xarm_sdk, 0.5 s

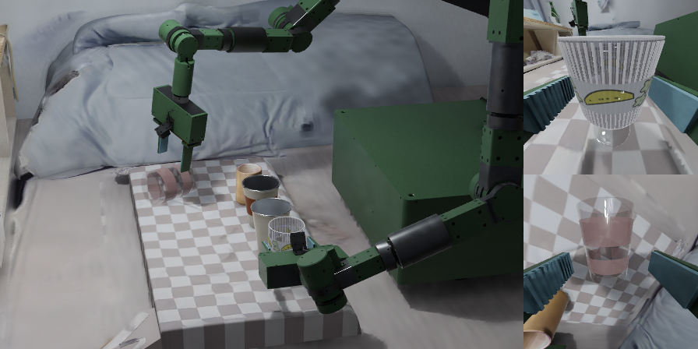R 651 -215 107, 12 -15 -98, 47 -86 19, 86. L 474 213 82, 3 -98 -18, -100 -3 0, 86. Base. Camera 813 1657 912, -18 -89 -41, -98 20 0
right.set_servo_cartesian([650.8, -215.3, 107.1, 169.2, -2.1, 29.0])
right.set_gripper_position(846)
left.set_servo_cartesian([474.0, 212.8, 82.0, -179.3, -79.9, -88.6])
left.set_gripper_position(845)
base.move(0.0, 0.0, 0.0)

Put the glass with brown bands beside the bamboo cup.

right.set_servo_cartesian([655.3, -221.6, 47.7, 169.3, -1.8, 28.9])
right.set_gripper_position(850)
left.set_servo_cartesian([472.8, 265.5, 117.3, -180.4, -79.9, -87.5])
left.set_gripper_position(850)
